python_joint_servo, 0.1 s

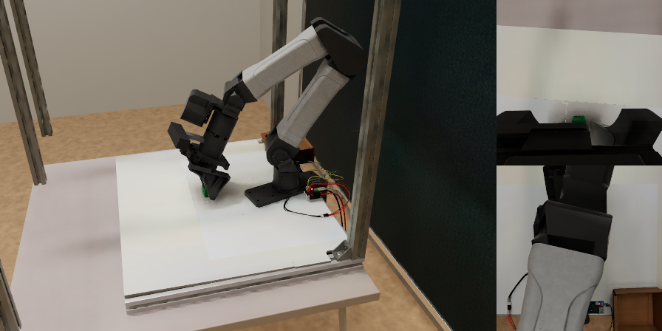R joints 62 58 24 -31 -8 -17, 75 167 14, 7 44 -89, 99 -17 -1, 56. Camera -852 577 655, 76 -42 -50, -49 -87 -1
arm.servo_j([1.080, 1.012, 0.419, -0.536, -0.147, -0.290])
arm.gripper.move(0.056)

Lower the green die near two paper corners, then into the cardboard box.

arm.gripper.move(0.016)
